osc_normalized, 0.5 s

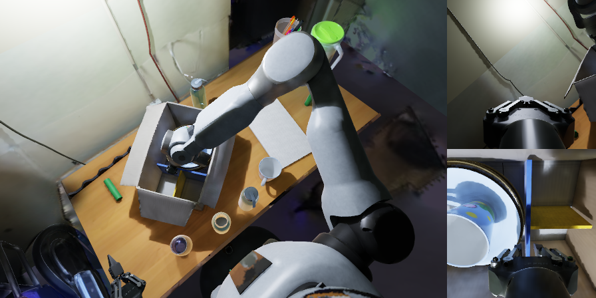R 499 -9 100, 28 21 -94, -61 79 0, 24. L 316 260 291, 99 -8 10, 1 -75 -66, 0. Camera 147 11 963, 30 -25 -92, -63 -77 0

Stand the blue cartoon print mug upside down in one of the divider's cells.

[-0.005, -0.005, 0.579, 0.000, 0.001, -0.001, 0.53, 0.000, 0.000, 0.000, 0.000, 0.000, 0.000, 1.00]
